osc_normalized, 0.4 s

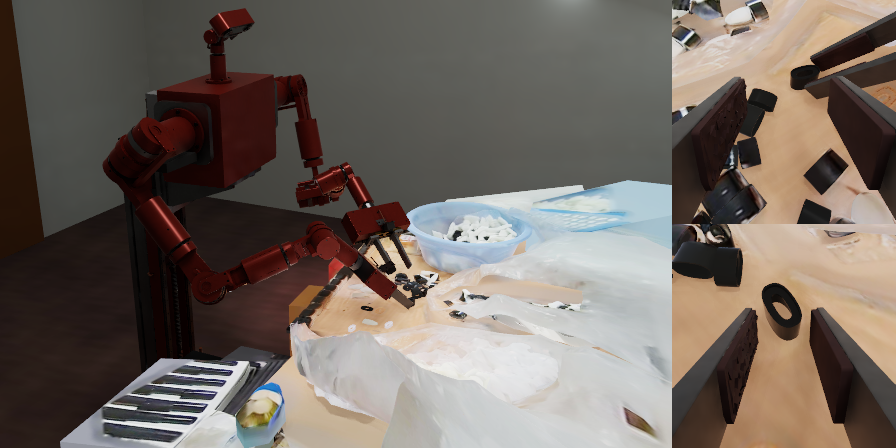R 511 -62 19, 56 47 -68, 65 -76 0, 27. L 478 9 79, 63 -48 -61, -61 -79 0, 43. Camera 949 -1738 846, -32 88 -34, 94 34 0

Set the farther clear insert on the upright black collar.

[-0.076, -0.122, 0.102, -0.020, 0.004, 0.141, 0.44, 0.017, -0.024, -0.020, -0.014, -0.018, 0.029, 0.12]
